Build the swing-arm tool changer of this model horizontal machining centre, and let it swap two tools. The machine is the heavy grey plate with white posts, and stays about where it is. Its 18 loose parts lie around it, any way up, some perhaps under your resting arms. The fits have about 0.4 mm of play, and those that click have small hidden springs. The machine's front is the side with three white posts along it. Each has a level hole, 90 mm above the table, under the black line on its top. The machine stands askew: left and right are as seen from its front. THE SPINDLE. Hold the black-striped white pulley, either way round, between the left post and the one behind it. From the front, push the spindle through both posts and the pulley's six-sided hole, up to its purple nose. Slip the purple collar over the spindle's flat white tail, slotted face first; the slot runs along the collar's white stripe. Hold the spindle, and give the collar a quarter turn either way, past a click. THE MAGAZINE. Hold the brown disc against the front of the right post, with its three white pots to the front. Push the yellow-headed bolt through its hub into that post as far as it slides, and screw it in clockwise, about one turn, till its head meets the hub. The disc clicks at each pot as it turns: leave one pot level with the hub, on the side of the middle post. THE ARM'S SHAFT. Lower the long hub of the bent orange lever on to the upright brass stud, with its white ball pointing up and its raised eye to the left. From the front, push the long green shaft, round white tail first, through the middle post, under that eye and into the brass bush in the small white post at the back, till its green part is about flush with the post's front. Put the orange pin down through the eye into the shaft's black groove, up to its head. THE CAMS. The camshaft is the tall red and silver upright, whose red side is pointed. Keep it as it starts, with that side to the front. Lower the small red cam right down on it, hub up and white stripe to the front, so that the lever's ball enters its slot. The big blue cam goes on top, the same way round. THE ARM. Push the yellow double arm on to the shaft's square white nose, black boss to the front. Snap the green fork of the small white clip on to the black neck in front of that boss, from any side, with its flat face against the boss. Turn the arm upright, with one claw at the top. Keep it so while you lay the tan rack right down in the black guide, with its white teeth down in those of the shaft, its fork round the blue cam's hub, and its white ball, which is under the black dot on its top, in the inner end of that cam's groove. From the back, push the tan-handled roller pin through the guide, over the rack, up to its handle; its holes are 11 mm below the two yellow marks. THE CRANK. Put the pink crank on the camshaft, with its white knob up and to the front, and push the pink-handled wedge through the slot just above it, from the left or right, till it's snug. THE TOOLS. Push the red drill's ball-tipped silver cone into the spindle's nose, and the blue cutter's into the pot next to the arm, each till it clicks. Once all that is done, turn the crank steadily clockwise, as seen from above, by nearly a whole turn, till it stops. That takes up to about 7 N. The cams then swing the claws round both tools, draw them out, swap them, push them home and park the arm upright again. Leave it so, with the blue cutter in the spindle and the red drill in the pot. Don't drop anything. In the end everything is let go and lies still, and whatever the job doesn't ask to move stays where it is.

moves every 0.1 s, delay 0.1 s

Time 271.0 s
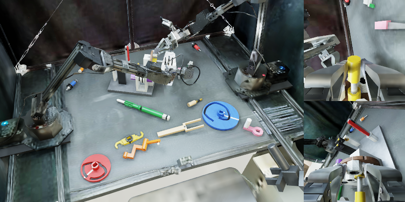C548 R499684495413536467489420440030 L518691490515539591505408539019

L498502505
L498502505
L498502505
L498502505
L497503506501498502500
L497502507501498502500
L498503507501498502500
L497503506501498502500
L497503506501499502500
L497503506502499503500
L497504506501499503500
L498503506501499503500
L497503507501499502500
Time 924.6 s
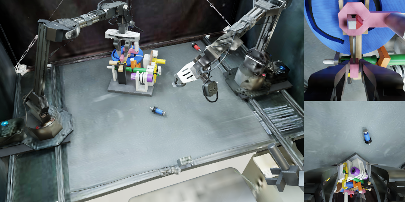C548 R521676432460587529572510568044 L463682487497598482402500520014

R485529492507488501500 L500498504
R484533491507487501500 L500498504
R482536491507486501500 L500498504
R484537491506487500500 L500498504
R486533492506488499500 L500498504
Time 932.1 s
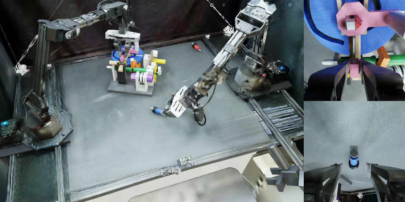C548 R509704425450582527546499589044 L463683487497598482402501520013

L498497500
L498497501
L499496503
L499497505501499500490
L499499506
L499501502
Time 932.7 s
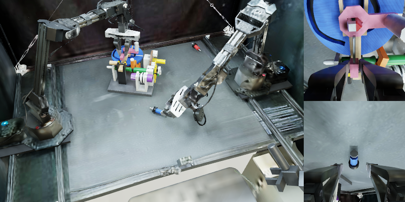C548 R509704425450582527546499589044 L463681489498599483402501520013

hold
L500501498
L500501498
L501501498
L500502498
L500501498
L500501498
L500501498
L500501498
L501501498
L501501498
hold
L501500500
L501500501
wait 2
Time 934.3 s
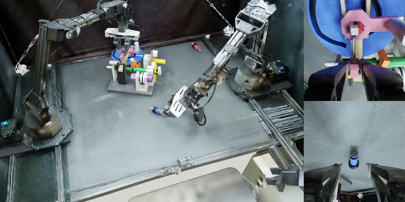C548 R509704425450582527546499589044 L463682489497598483402501519013

hold
hold
hold
L500499501
hold
hold
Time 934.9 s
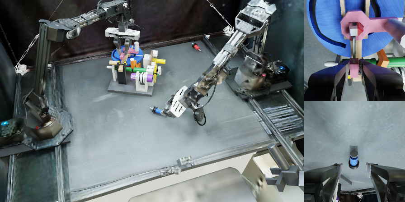C548 R509704425450582527546499589044 L463681489498598483402501519013

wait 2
L500499502
L501500503
L501500504
L501501504
L500500504
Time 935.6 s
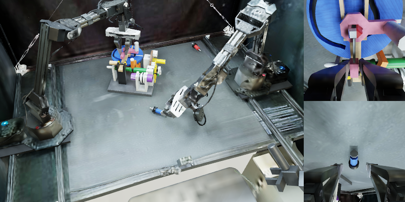C548 R509704425450582527546499589044 L463681490498598483402501519013

L499500502
hold
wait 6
L500500501500500500506
L500501502
L501501503
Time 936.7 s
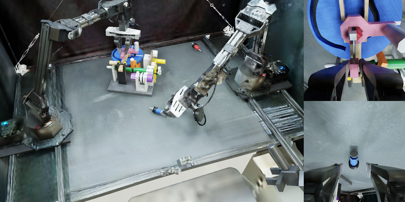C548 R509704425450582527546499589044 L463681491498598483402501520014

L500502503
L500501503
L500501502
hold
hold
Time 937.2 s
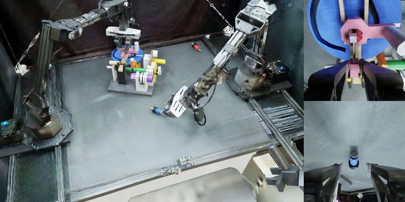C548 R509704425450582527546499589044 L464682491498598483402501520014

L500501502
L500501503
L500500504
L501500503
L501500503
L501500504
L500500502
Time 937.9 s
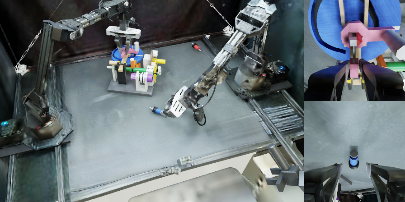C548 R509704425450582527546499589044 L464682493498598483402501519014

hold
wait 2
L500501502
L500500503
L500500503
hold
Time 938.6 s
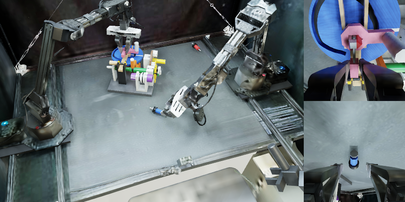C548 R509704425450582527546499589044 L464682493498598483402501520014

hold
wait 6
L501500501
L501500502
L501500502
L500500502
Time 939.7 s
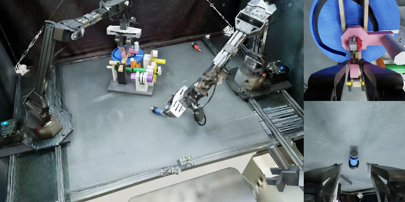C548 R509704425450582527546499589044 L464682494498598483402501520014

hold
hold
hold
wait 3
L500500501500500500490
L501500502
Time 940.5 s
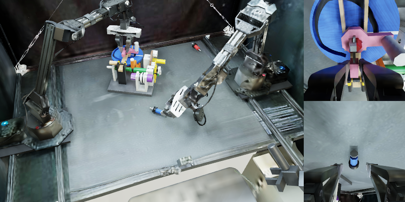C548 R509704425450582527546499589044 L464682495498598483402501519013

hold
hold
hold
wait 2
L501499501
hold
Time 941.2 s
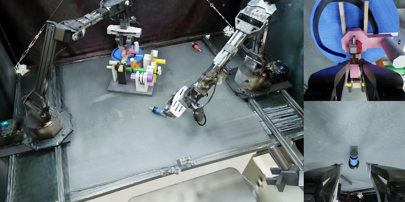C548 R509704425450582527546499589044 L464682495498598483402501519013

hold
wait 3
L500500502
L500500502
L499500502
hold
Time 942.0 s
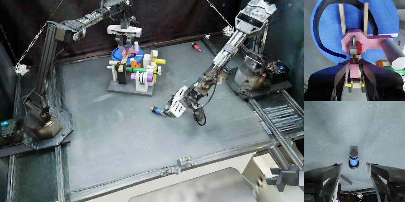C548 R509704425450582527546499589044 L464682496497598483402501520013

hold
hold
L500500501
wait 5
L500500502
L500500502
hold
hold
hold
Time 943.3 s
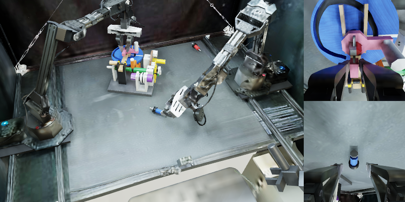C548 R509704425450582527546499589044 L464682496497598482402501520013

hold
hold
hold
hold
L499500500
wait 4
R498505502 L499500498
R495510502 L499500496
R492515505 L499500497500500500514
R490519506 L499500497500500500514
R491515506 L499499496500500500511
R493510504 L500500493
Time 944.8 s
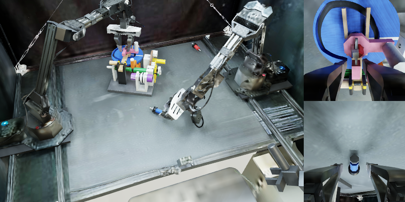C548 R507710427450582527546499589044 L464682497498599484402501518026

R494505502 L502498492
R495502501 L502498492
R495500501 L502492493
R496499501 L503485494
R496498500 L504478495
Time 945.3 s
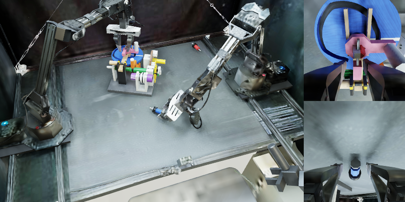C548 R506712428450582527546498589044 L463681497498599484402501519026

R496498500 L505474497
R496498500 L505474498
R496498500 L504475498
R497498500 L504477497
R497498500 L505478497
